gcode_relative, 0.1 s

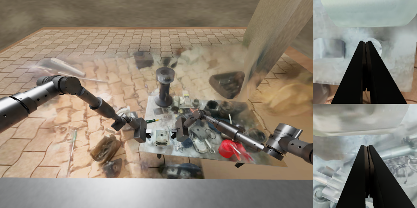R 540 -116 46, -2 40 -91, 100 -2 -3, 0. L 535 66 57, 5 -40 -91, -100 1 -6, 0. Base. Camera 85 2 919, 67 1 -74, 1 -100 0

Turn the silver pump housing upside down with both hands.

T1 G91 G1 X-0.2 Y0.5 Z0.0
T2 G91 G1 X0.5 Y-0.7 Z-0.2 A0.1 B0.0 C-0.2 S0.0
